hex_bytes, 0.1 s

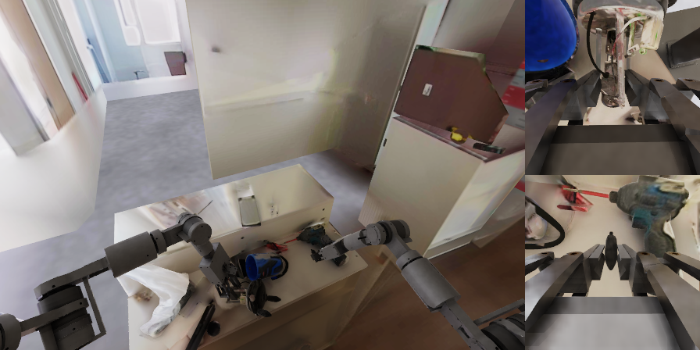R 217 836 590, -26 87 42, 85 0 53, 18. L -94 855 456, 34 94 -7, -19 0 -98, 30. Base. Camera 899, 0 60 80, 100 0 0

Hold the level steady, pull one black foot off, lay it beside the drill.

79381886C7FF7E380EFFF800800800800800800FFF800800800
